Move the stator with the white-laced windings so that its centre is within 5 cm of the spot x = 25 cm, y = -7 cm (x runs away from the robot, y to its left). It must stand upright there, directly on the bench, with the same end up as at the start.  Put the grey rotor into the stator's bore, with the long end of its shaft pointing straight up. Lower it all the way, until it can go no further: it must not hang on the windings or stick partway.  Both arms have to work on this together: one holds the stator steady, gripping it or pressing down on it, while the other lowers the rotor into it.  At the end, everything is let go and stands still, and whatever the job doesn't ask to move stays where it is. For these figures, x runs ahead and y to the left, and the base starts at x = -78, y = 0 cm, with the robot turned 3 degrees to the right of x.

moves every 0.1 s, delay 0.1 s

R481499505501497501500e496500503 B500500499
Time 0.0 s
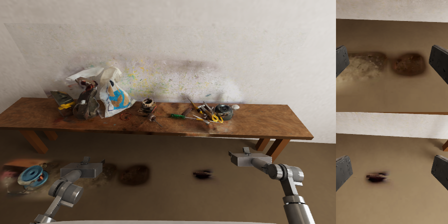C541 R604704391499568573600500501094e608661255 L395710380500564577600500499094e389663241 E500541

R435490518505488503500e487499513 L497501500
R377480525509477505500e474498522 L497501500
R336466524513471507500e464495530
R402475513508483504500e479496520 L498501501
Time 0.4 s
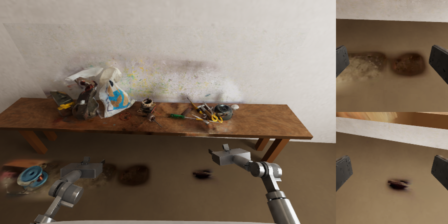C541 R554699398471559576595506532094e600660261 L395710380500564577600500499094e390663241 E500541

R400470504509483504500e477494520 L498501501
R354456497514475505500e466490528
R351452486514475505500e464487529
R391459486513482503500e472488524
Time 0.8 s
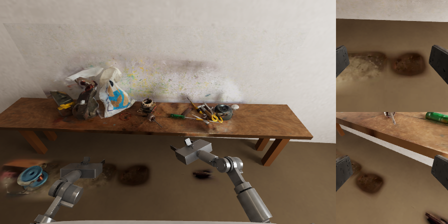C541 R500683395444544570579504561094e588657271 L395710380500564577600500500094e390663240 E500541

R438475490508490502500e484492514
R479489498503496501500e495497506
R500496503
R504498503
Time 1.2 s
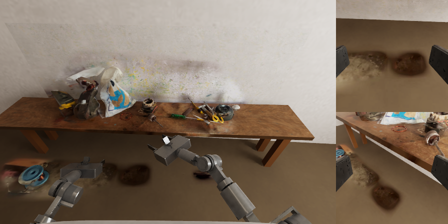C541 R484677392436538567573502569094e582655276 L395710380500564577600500500094e390663241 E500541

R503498503
R503499503
R504498503
R503499502
hold
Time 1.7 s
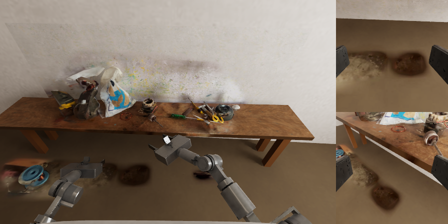C541 R484677392436538567573502568094e582655276 L395710380500564577600500500094e390663241 E500541

hold
L506501498499500499500e502501500
L522503494497499497500e507501501
L542505489495499495500e512502501
L559504483493498493500e518502502
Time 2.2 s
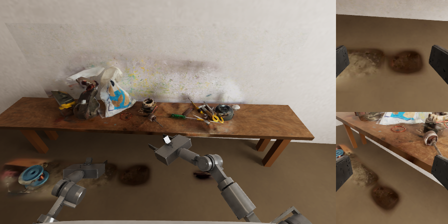C541 R484677392436538567573502568094e582655276 L404711378502568574600496501094e393664241 E500541

L570499477492496491500e523502503
L576493472491495490500e528502503
L577486469492494490500e531501504
L575479467493492490500e532500503
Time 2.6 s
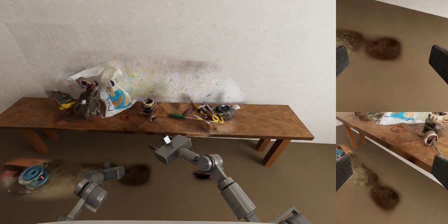C541 R484677392436538567573502568094e582655276 L436708366508576565598481511094e404664243 E500541

L568473466494490491500e533499504
L560467466495489491500e533498504
L551465467496489491500e531497503
L540466471498489492500e527496502
